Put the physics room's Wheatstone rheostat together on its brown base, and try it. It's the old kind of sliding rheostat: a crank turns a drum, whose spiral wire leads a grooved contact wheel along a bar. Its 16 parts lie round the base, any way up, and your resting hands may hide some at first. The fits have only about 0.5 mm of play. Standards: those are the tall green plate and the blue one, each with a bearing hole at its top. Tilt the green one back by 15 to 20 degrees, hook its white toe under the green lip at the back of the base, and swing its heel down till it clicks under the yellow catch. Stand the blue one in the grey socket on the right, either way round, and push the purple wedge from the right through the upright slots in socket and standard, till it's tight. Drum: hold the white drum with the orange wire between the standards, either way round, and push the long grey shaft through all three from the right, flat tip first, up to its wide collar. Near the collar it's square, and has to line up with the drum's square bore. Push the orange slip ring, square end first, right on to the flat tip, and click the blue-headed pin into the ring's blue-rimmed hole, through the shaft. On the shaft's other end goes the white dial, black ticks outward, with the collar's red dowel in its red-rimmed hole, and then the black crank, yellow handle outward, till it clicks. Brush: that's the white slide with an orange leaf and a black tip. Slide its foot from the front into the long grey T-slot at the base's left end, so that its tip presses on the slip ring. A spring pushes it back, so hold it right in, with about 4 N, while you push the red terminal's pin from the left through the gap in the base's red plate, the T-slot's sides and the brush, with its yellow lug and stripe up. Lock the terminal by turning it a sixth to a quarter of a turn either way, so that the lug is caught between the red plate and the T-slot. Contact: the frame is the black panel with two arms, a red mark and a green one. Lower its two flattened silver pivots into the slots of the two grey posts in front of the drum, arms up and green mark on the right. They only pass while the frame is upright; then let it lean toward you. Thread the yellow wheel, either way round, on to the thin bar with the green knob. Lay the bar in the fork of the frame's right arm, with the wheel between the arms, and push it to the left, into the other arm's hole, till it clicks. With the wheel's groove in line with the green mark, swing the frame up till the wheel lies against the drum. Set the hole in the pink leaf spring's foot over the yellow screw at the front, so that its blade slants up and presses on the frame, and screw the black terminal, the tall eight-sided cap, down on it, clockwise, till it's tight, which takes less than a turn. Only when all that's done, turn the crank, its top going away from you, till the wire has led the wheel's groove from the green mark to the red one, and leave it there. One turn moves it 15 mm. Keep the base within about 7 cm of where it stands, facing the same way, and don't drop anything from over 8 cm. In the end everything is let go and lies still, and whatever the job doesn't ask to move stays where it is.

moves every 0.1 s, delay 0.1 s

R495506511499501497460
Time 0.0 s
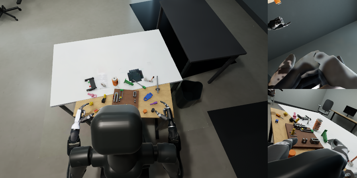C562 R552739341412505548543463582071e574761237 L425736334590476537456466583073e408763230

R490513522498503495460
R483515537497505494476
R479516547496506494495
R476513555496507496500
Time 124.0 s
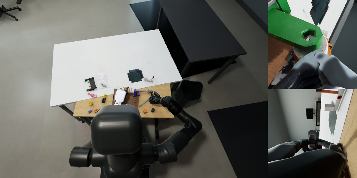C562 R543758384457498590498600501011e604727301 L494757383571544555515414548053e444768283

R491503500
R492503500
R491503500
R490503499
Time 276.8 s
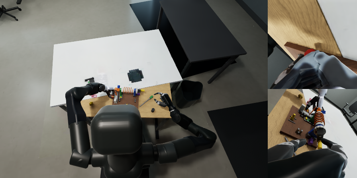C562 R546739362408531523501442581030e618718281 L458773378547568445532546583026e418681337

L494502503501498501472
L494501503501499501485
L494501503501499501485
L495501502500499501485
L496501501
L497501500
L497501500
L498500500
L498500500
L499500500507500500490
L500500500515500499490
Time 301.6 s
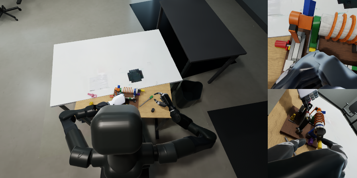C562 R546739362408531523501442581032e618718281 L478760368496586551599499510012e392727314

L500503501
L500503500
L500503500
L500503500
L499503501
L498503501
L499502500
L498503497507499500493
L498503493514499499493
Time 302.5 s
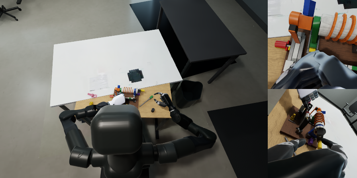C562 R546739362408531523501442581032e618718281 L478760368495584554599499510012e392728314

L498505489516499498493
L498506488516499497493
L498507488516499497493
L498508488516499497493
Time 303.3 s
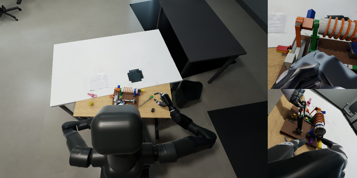C562 R546739362408531523501442581032e618718281 L477762362497545589599492507012e393745298

L499509493509499497493
L499509494509500498493
L498509495511500498493e512522475
L498508496509499498493e513523473
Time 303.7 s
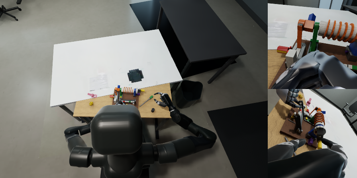C562 R546739362408531523501442581032e618718281 L477764360498528596599490505012e396752290

L498508497503498498493
L500505499
L499504501
L499503501
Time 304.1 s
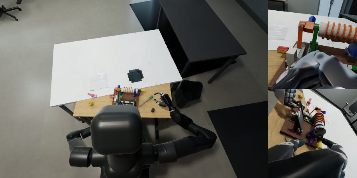C562 R546739362408531523501442581032e618718281 L477765359498524597599487505012e398756285

L499503501
L499503501
L499503501
L499503501
L499502501499500500528
L500501500500500500528
L498501500500500500518
L499502500500500501506
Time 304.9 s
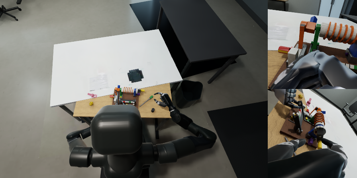C562 R546739362408531523501442581032e618718281 L476765359497524597599487506028e398757284

L499495501e501504492
L499488503e500503493
L497478505
L496469507
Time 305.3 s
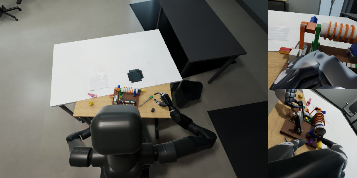C562 R546739362408531523501442581032e618718281 L476764360496527596599490507029e398757283

L490460517500494492500
L484454526500487486500
L482458528499483482500e521512501
L483463525498483480500e528515500
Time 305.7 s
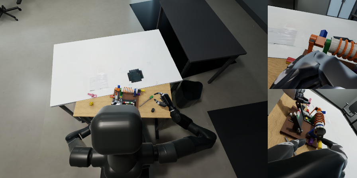C562 R546739362408531523501442581032e618718281 L469753368484531594595479523030e400757284

L480470522496483478500
L478476519495483479500
L475479517495483480500
L475480515495483479500
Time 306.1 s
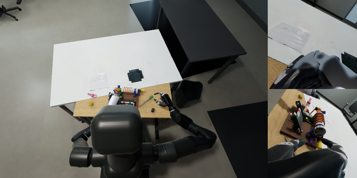C562 R546739362408531523501442581032e618718281 L460747376472543586580461546030e408761285

L473484513495483479500e530510501
L473487511495484479500e531509501
L471492508495484478500
L471496506494484479500
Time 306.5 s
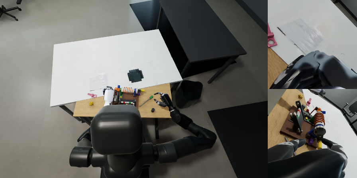C562 R546739362408531523501442581032e618718281 L447744381465561571551449569030e418765286

L471498504494484479500
L472498503494485479500
L473499502495485478500e528502507
L473499502495485478500e530501508
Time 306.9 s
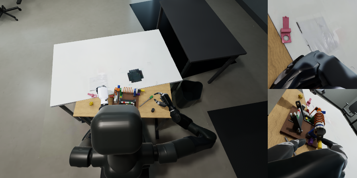C562 R546739362408531523501442581032e618718281 L434748382468577555520449584030e426766287

L477501500495486476500
L480501500496486476500
L482499500497487476500
L483499501498488476500
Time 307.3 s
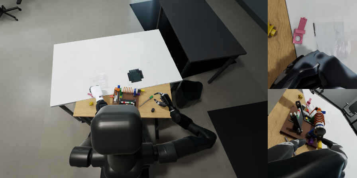C562 R546739362408531523501442581032e618718281 L426752381482589543492455589030e434766290

L485498501499488475500e529492516
L487498501499488475500e532491517
L494500500500490473500
L496499500501491473500
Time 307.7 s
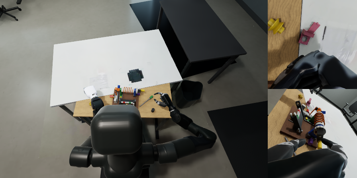C562 R546739362408531523501442581032e618718281 L420755380510593536462470588030e442763296

L492497497502490474500e521489516
L490497496502490474500e522488516
L493500489502489474500
L490502484503488475500
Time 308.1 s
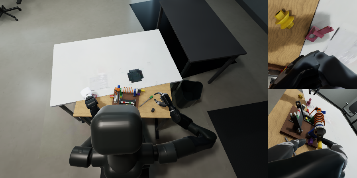C562 R546739362408531523501442581032e618718281 L416758377536585538444488582030e448760300

L486508474503487476500
L482515465501485477500e529493502
L484516466500486483500e536489505
L494514474501488485500
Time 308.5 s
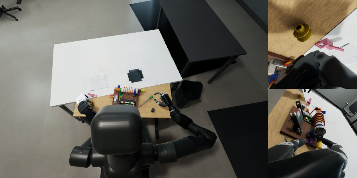C562 R546739362408531523501442581032e618718281 L409764364551573545428506570030e453759300

L502502490503494492500
L500497496503497496500
L499499496502497497500
L496504493501495496500
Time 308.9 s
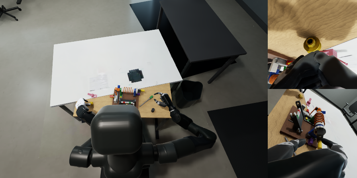C562 R546739362408531523501442581032e618718281 L409767361554569548427511567030e460757301

L500509494501495496500
L504511496500497497500
L504507498
L500502499
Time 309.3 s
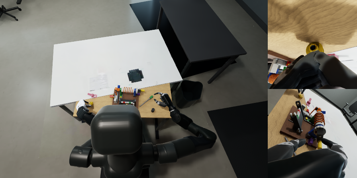C562 R546739362408531523501442581032e618718281 L411770359556567548426515566030e461757300

L497498500502498499500
L497497500502497500500
L496497500502497500500
L497497500
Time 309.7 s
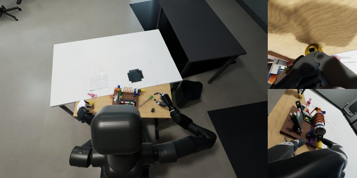C562 R546739362408531523501442581032e618718281 L411770360556567549426515565030e462757299

L498497500
L499498500
L499498500
hold
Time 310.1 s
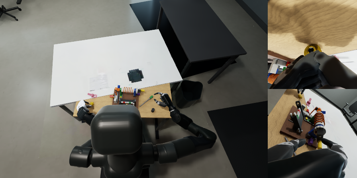C562 R546739362408531523501442581032e618718281 L411770359556566550425514564030e462757299

hold
hold
L504505503500499500514
L507510506500498500514
L510513507499499499509
